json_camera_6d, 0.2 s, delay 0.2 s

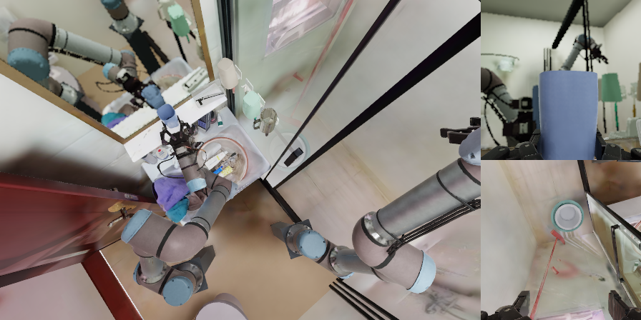R 582 -91 651, -16 -24 96, -94 32 -8, 87. L -297 -172 1030, -38 -92 4, 92 -37 13, 59. Camera 1459, 0 -21 -98
{"right": {"position": [0.582, -0.091, 0.651], "rotation": [0.288, 0.917, 0.276, -0.944, 0.320, -0.077], "gripper": 0.087}, "left": {"position": [-0.297, -0.172, 1.030], "rotation": [0.106, -0.087, -0.991, 0.918, -0.373, 0.131], "gripper": 0.059}}

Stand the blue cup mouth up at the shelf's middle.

{"right": {"position": [0.582, -0.090, 0.651], "rotation": [0.288, 0.917, 0.276, -0.944, 0.320, -0.077], "gripper": 0.088}, "left": {"position": [-0.299, -0.171, 1.032], "rotation": [0.109, -0.090, -0.990, 0.917, -0.375, 0.135], "gripper": 0.025}}
